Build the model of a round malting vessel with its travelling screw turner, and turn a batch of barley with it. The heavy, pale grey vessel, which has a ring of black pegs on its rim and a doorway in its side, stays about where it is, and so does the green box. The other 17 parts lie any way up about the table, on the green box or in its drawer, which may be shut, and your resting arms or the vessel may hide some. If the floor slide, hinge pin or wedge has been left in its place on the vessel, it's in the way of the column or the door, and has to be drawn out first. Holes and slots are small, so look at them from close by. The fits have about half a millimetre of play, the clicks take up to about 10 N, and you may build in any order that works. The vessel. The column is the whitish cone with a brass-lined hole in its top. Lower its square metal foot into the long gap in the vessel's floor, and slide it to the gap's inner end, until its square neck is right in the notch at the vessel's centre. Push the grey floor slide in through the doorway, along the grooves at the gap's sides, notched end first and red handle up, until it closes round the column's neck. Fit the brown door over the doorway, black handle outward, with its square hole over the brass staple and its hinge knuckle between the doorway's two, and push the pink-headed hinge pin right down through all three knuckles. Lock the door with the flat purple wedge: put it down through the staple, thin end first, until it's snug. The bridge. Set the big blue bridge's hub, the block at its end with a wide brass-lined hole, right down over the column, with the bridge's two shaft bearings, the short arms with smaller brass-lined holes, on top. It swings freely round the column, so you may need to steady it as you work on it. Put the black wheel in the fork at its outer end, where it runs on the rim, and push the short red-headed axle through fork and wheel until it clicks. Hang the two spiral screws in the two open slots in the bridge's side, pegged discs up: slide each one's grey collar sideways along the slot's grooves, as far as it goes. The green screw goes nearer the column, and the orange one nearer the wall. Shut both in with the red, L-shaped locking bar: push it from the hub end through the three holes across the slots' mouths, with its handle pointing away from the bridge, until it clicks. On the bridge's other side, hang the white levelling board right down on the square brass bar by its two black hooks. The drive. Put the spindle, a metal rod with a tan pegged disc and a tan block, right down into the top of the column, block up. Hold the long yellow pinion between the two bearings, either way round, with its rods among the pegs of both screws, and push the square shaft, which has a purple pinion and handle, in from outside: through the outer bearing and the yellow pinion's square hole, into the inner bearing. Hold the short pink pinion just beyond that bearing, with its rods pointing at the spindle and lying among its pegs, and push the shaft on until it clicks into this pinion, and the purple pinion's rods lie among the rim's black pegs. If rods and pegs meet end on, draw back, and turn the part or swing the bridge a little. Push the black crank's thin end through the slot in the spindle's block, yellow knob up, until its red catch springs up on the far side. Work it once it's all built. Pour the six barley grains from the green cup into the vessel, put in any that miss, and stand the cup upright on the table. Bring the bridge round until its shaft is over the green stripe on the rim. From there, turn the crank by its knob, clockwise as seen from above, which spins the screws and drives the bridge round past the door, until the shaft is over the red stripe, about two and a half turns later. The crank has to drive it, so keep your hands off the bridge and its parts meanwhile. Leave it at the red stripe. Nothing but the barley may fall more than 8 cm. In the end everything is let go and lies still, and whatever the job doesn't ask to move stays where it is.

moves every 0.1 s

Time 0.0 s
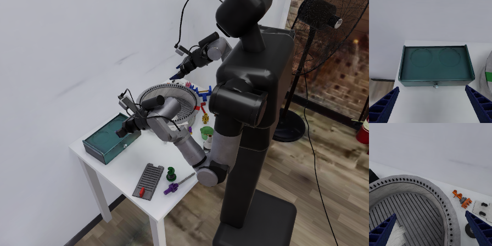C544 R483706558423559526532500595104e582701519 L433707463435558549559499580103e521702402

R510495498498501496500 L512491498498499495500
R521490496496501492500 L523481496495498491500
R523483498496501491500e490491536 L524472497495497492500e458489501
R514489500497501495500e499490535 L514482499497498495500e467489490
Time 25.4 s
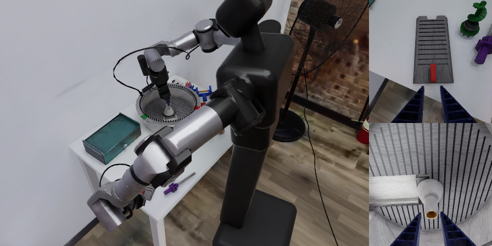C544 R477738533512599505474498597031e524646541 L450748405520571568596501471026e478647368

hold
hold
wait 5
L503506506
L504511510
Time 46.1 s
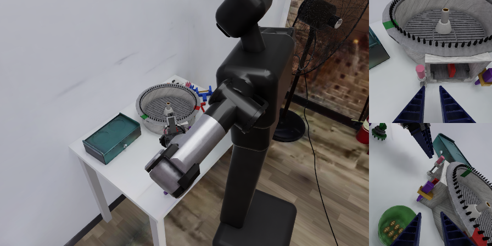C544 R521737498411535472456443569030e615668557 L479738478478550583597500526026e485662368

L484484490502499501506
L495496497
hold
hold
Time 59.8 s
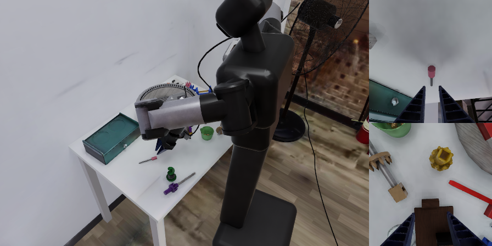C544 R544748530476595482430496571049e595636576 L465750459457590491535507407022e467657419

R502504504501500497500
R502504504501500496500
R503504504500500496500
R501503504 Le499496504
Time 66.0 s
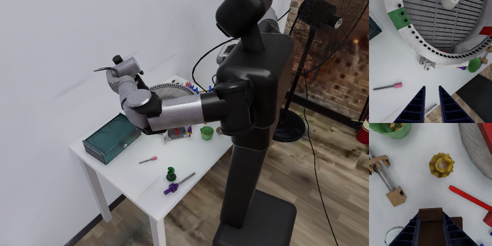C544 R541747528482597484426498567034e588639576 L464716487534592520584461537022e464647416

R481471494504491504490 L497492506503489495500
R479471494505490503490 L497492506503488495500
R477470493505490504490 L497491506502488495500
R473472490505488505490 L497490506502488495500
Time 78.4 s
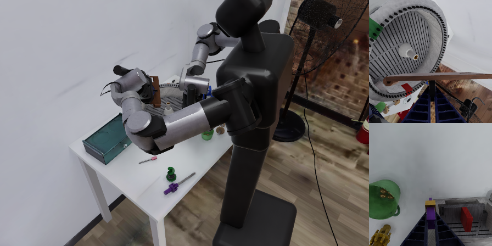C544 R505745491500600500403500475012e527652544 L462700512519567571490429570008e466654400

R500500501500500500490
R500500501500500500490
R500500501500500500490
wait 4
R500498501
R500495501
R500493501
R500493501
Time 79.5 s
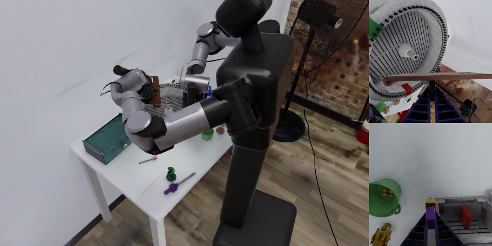C544 R505744491500600500403500475012e527652545 L462700512519567571490429570008e466654400

R500496501
R500498501
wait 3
R500495500
R500492500
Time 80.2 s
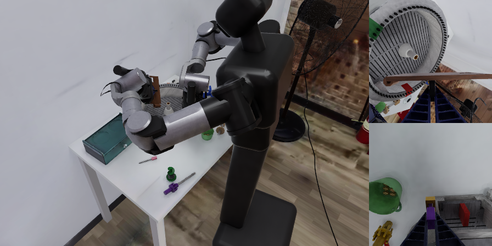C544 R505742491500600500403500475012e527650545 L462700512519567571490429570008e466654400

R499491501
R500490500
R500488500
R500487500
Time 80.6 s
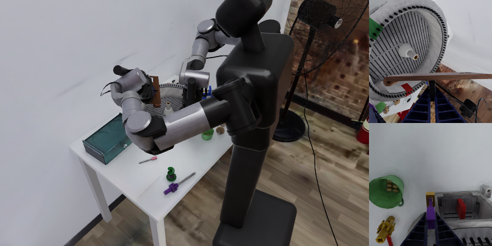C544 R505738491500600500403500475012e527648546 L462700512519567571490429570008e466654400

R500487500
R500487500
R500492500
R500498499
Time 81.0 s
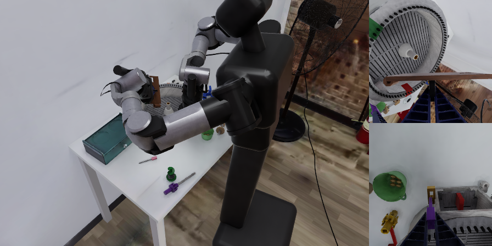C544 R505734492501600501403501475012e527646546 L462700512519567571490429570008e466654400

R499500497
R499500497
R499500497
R499500497
R499500497
R499500498
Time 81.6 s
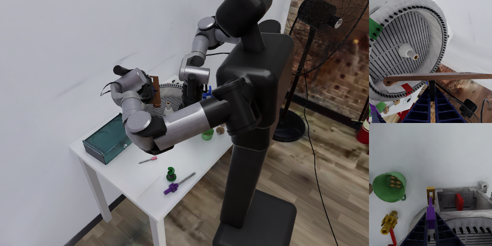C544 R505734491500600500403500475012e527646547 L462700512519567571490429570008e466653400

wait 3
R501496500497501502490 L501485499
R503492501494503503490 L502470497499501501493
R504492503493503502490 L502463499500502503493
R505496503489504504490 L507484491497506508493
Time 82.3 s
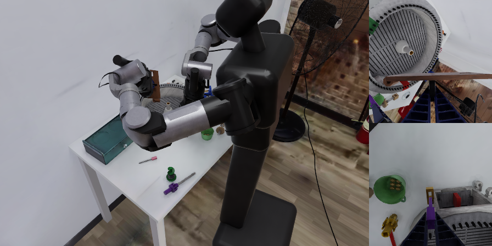C544 R506731491495599491402494479012e532645553 L463691511519569570494430571008e465648399

R507498504485506506490 L512505483493510512493
R511499505484507506490 L515516479492512513493
R510499504484507506490 L515517479492512513493
R511500505485508507490 L515518478492512513493
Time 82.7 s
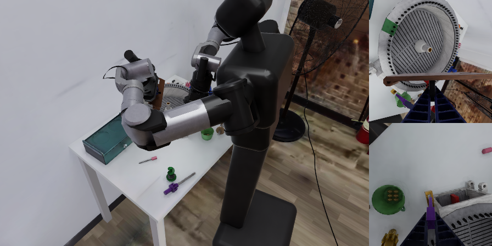C544 R508730493483594470403479492012e550646567 L467696502515580559518439577008e465644397

R510500506486508508490 L515518478493513513493e502501494
R512499505486508508490 L514519478494513513493e502503493
R512499506487509509490 L515518479495513512493
R513500506488509510490e558506510 L515519479495513512493
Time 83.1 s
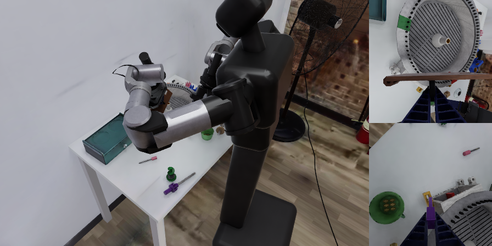C544 R511729495464582456407464509012e573647574 L472704493508586550543452576008e465644394

R514500506489509511490 L516520479495514512493
R514500507490509512490 L516521480495514512493
R515500507491508512490 L516521481495514512493
R516501508493508513490 L517521482496515512493
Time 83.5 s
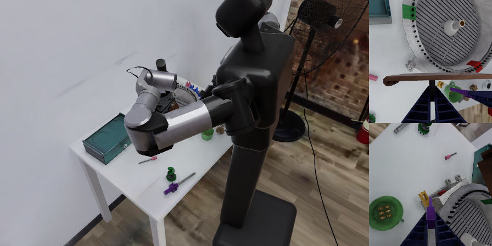C544 R514728498443566451419447525012e597650572 L478712485501590544565467568008e466645392

R516501510495509514490 L518521483497515512493
R518502511497507514490 L519522484498515511493
R518502512499506515490 L519522485498515511493
R519502514502503515490 L520523487499515511493
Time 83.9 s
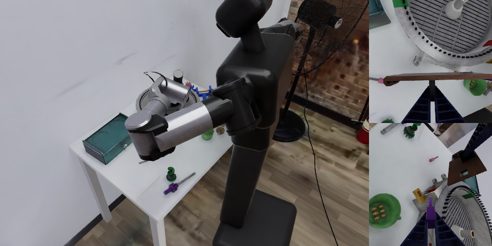C544 R520727501425548454436430531012e622655559 L483720479493590542583482553008e467648390

R520502516505501515490 L523523489500516511493e507521496
R519502517506496514490 L524524490500516510493e508525496
R519502517507493512490 L525524492501515510493
R514501515506491509490 L520528495501511507493
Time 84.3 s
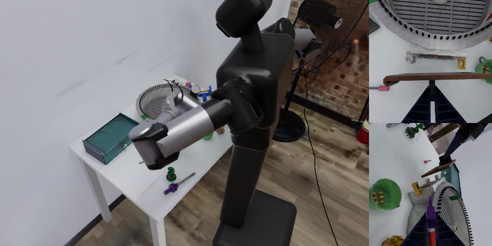C544 R528726506421536451450416519012e637658542 L491730476487588546594496534008e470657388

R511501510504491505490 L517529496501507503493
R508501508503492504490 L510525497501505503493
R506500506502494503490 L509520497500504502493
R505500505501495502490 L505515501
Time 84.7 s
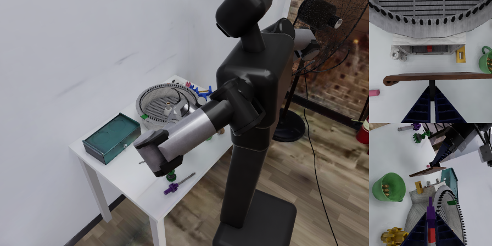C544 R531726509425533443453412511012e637658543 L494739475486587548596500527008e473663387

R504499504501494501490 L502512505
R503500504501495501490 L500510506
R502500503501496501490 L501508504
R503500502500496501490 L501507503
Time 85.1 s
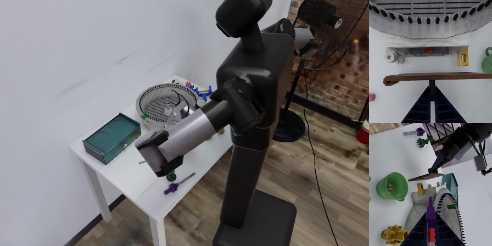C544 R533726510428533439454411506012e635657545 L494743477486587548596500527008e474665389

R502499502500496501490 L501506503
R502500503501497501490 L501506503
R502499503501497501490 L501506503
R502500502 L501505503
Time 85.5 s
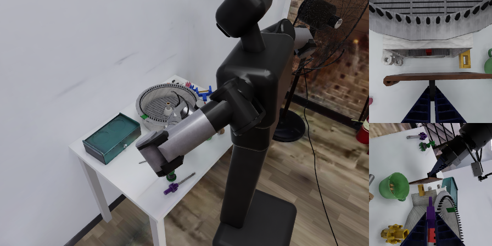C544 R534726510431532436455411503012e634657547 L493745478486587548596500527008e474667390

L501503502
L502501501
L502501501
L502501501
L502500500
L502500500
L502500500
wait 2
L501500502503500502493
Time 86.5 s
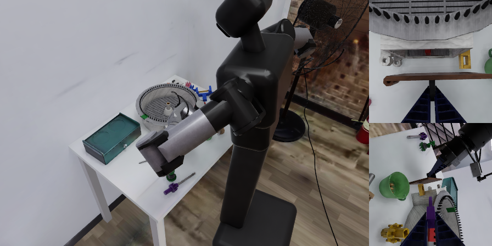C544 R534726511431532435455411503012e634657547 L493745479486586549596500527008e475667389

L500500503506500505493
L501502503506500503493
L501502505506500501493
L497502505506499502493
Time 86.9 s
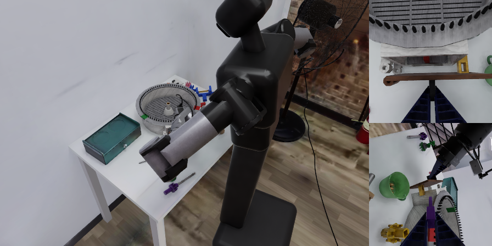C544 R534726511431532435455411503012e634657547 L494745482482580557596502526008e478670386

L497503504506499502493
L498503502504500499493
L498503500502500497493
L497501501499499498493
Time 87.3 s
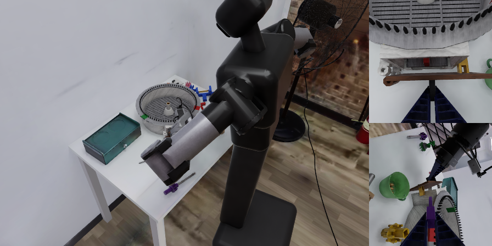C544 R534726511431532435455411503012e634657547 L493746482484577561596500526008e479670384

L497500501496499499493
L497500502495500499493
L497500502495500499493
L497500502495499499493
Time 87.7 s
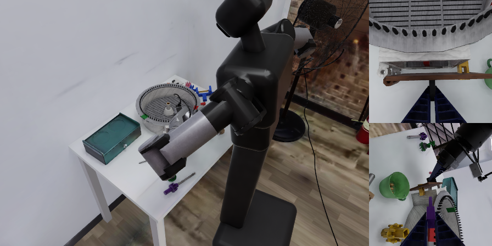C544 R534726511431532435455411503012e634657547 L493746483485582556596500526008e476669389

L497500502495499499493
L496500504496500499493
L496500506496500499493
L496500505497499500493
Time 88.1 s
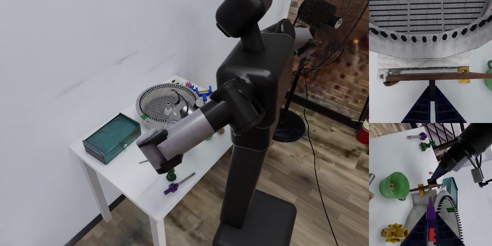C544 R534726511431532435455411503012e634657547 L493746485486585551597500526008e474668394

L496500505497499500493
L496500505496499499493
L496500505
L497500503
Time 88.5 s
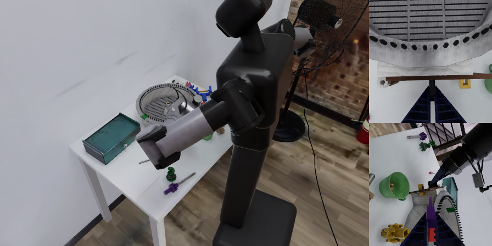C544 R534726511431532435455411503012e634657547 L492745486487587548596500527008e473668398

L498500500
L498500500
L498500500
L498500500
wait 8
L498500500500500501514
L498500500500500501509
L500500500500500500506
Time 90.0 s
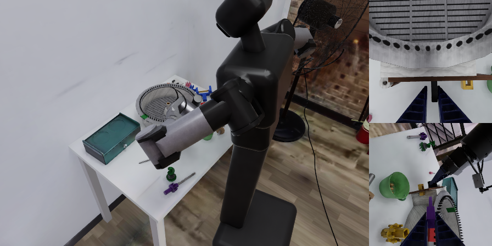C544 R534726511431532435455411503012e634657547 L491746486486587547596501527017e473668398

hold
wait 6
L502489494
L504477488
L500475485500496500500
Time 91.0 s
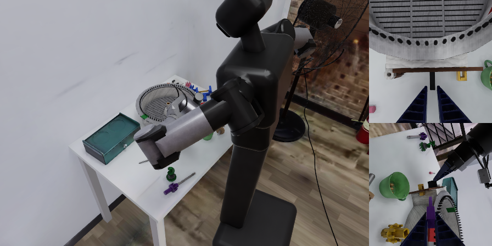C544 R534726511431532435455411503012e634657547 L492740483486587547596500528017e472666396

L499478485500492500500
L494491487499487500500
L490502490500483499500
L489507491500481499500
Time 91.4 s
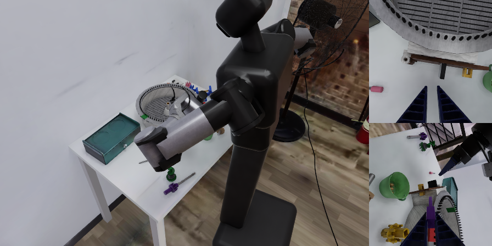C544 R534726511431532435455411503012e634657547 L489737478477587543588499547017e473666394

L488507490499480500500e511519501
L489507491499481500500e512519502
L489508491499481499500
L488507491500480499504
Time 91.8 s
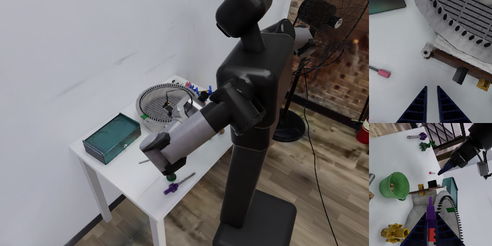C544 R534726511431532435455411503012e634657547 L485739475467588534571499571017e477673395

L487507491500480499500
L488508490499481499505
L488507491499481500500
L488507491499480500500
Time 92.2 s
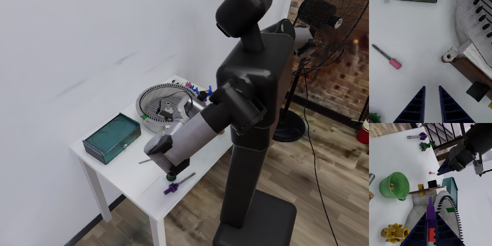C544 R534726511431532435455411503012e634657547 L480742471459588523548499588022e480678397

L488507490499480499500
L488507490500481499500
L488507490500481499500
L488507490499480499500
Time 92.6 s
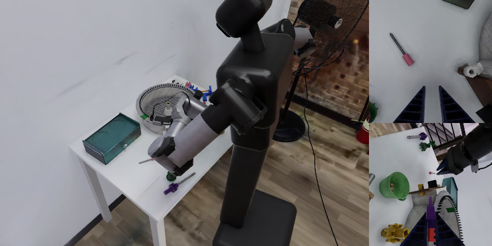C544 R534726511431532435455411503012e634657547 L475745468456589511521498598023e483681399

L488507490499480500500e499501510
L489508490499480500505e497499510
L488507490499481500505
L489506491499483499500
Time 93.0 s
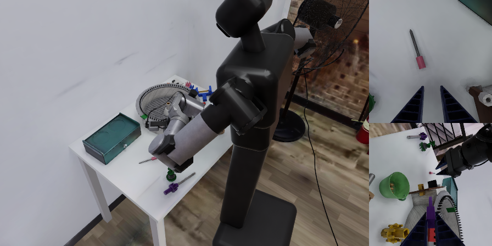C544 R534726511431532435455411503012e634657547 L470747464455589498493499600027e483682403

L491505491499485499500
L493505493499488499500
L497503496499493499500e492492504
L497502496500494500500e489489504
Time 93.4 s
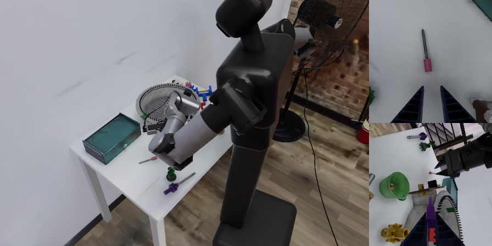C544 R534726511431532435455411503012e634657547 L468749462458590491478499597027e483682405

L493502496499494501500
L494504494499493500500
L495503495500492500500
L496503495499491500500e492492505
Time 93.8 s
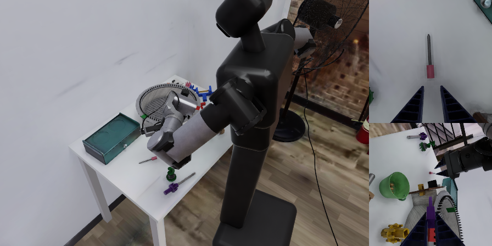C544 R534726511431532435455411503012e634657547 L466750461459590486467500594027e481681406

L498502497499495499500e489488505
L496499498
L498500497
L500501499
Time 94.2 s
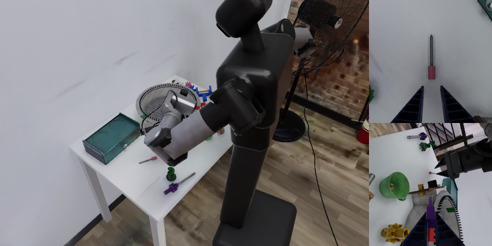C544 R534726511431532435455411503012e634657547 L465750460459590485465500594027e479678407

hold
L497508498500500501500
L494514498500501501500
L495514496
L495511496e495494502
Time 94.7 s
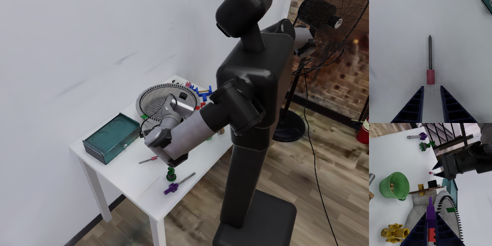C544 R534726511431532435455411503012e634657547 L464755460459590486466499594027e479679407

L496510496499500501500e494492503
L494507497
L497506498
L497505498
